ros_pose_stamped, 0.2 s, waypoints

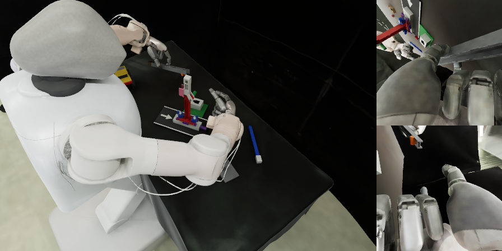R 557 -14 138, -4 99 13, -69 -12 71, 55, tips -53 -65 201, -49 -130 201, -22 -78 97, -3 -80 91, 16 -85 80. L 510 322 93, -17 -57 -81, 94 15 -31, 20, tips -41 82 194, -41 112 195, -25 78 97, -3 80 93, 15 86 83. Camera -18 -594 950, 36 49 -79, 80 -61 -1
right_pose: {position: {x: 0.5572, y: -0.0144, z: 0.1380}, orientation: {x: -0.259, y: 0.606, z: 0.703, w: 0.268}}
right_gripper: {position: 0.0545}
right_thumb: {thumb_x: -0.0530, thumb_y: -0.0650, thumb_z: 0.2014}
right_index: {index_x: -0.0489, index_y: -0.1301, index_z: 0.2007}
right_middle: {middle_x: -0.0218, middle_y: -0.0783, middle_z: 0.0973}
right_ring: {ring_x: -0.0026, ring_y: -0.0796, ring_z: 0.0907}
right_little: {little_x: 0.0157, little_y: -0.0855, little_z: 0.0802}
left_pose: {position: {x: 0.5098, y: 0.3218, z: 0.0932}, orientation: {x: 0.582, y: 0.751, z: -0.291, w: 0.110}}
left_gripper: {position: 0.0196}
left_thumb: {thumb_x: -0.0415, thumb_y: 0.0823, thumb_z: 0.1937}
left_index: {index_x: -0.0411, index_y: 0.1118, index_z: 0.1946}
left_middle: {middle_x: -0.0246, middle_y: 0.0784, middle_z: 0.0975}
left_ring: {ring_x: -0.0029, ring_y: 0.0801, ring_z: 0.0934}
left_little: {little_x: 0.0150, little_y: 0.0855, little_z: 0.0829}

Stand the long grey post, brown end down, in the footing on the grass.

right_pose: {position: {x: 0.5571, y: -0.0143, z: 0.1380}, orientation: {x: -0.259, y: 0.607, z: 0.702, w: 0.268}}
right_gripper: {position: 0.0572}
right_thumb: {thumb_x: -0.0527, thumb_y: -0.0657, thumb_z: 0.2013}
right_index: {index_x: -0.0485, index_y: -0.1292, index_z: 0.2007}
left_pose: {position: {x: 0.5213, y: 0.3203, z: 0.1250}, orientation: {x: 0.554, y: 0.752, z: -0.339, w: 0.115}}
left_gripper: {position: 0.0030}
left_thumb: {thumb_x: -0.0415, thumb_y: 0.0822, thumb_z: 0.1937}
left_middle: {middle_x: -0.0247, middle_y: 0.0784, middle_z: 0.0974}
